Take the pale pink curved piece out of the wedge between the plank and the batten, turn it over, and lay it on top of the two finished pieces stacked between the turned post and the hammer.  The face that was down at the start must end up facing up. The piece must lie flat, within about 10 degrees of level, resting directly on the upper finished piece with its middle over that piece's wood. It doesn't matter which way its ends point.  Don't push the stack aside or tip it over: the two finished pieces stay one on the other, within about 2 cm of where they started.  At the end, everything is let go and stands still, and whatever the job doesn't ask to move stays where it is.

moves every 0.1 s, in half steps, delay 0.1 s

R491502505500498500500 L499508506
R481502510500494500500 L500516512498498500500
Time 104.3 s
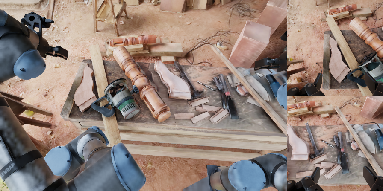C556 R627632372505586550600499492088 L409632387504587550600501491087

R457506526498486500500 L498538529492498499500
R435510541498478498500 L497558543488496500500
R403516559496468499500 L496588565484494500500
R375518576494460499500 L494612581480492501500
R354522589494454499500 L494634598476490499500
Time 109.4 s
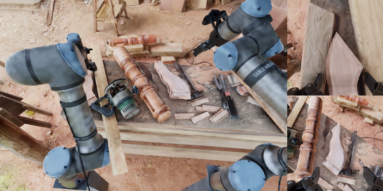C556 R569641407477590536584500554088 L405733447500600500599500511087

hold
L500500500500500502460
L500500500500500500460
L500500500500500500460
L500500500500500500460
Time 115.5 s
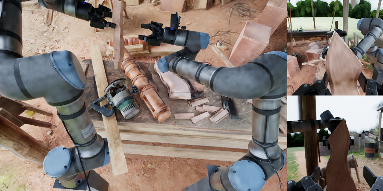C556 R493625426401492512512502599088 L473616428595528489488500401063

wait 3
R492498501
R482498502
R456496504498500500500
R434496504
R414494505496500501500
R402494506494500501500
R402494506
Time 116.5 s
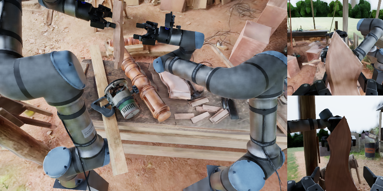C556 R484624426401492512512503599088 L473616428595528489488500401063

R406494508
R416494507
R424496508
R440496506
R454496506
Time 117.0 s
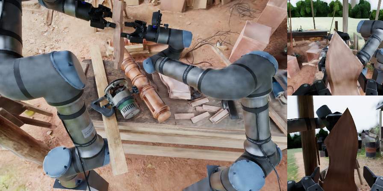C556 R472623427401492512512505599088 L473616428595528489488500401063

R470498504
R482498502
R490500501
R496500501
R498500500500500500460
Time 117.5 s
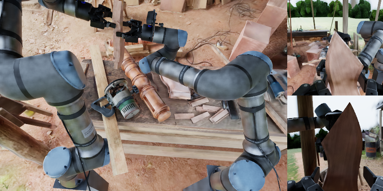C556 R468623428401492512512505599088 L473616428595528489488500401063

R500500500500500500460
R502500500500500500460
hold
R502500500500500500460
R502500498500500500460
